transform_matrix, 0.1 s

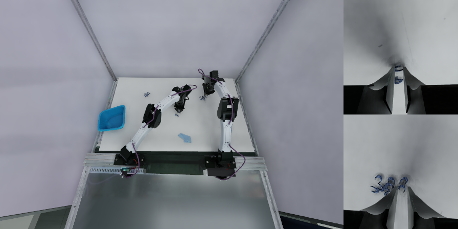R 561 -262 30, 43 18 -88, 36 -93 -1, 19. L 397 -31 15, 20 -6 -98, -21 -98 1, 18. Camera -161 13 952, 49 2 -87, 3 -100 0
right matrix: 0.824 0.364 0.435 0.561 0.318 -0.931 0.176 -0.262 0.469 -0.006 -0.883 0.030; gripper: 0.019
left matrix: 0.957 -0.213 0.195 0.397 -0.206 -0.977 -0.057 -0.031 0.203 0.014 -0.979 0.015; gripper: 0.018

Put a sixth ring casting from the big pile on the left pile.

right matrix: 0.779 0.363 0.510 0.559 0.318 -0.931 0.178 -0.248 0.540 0.023 -0.841 0.074; gripper: 0.029
left matrix: 0.944 -0.214 0.251 0.404 -0.195 -0.976 -0.098 -0.025 0.266 0.044 -0.963 0.052; gripper: 0.000
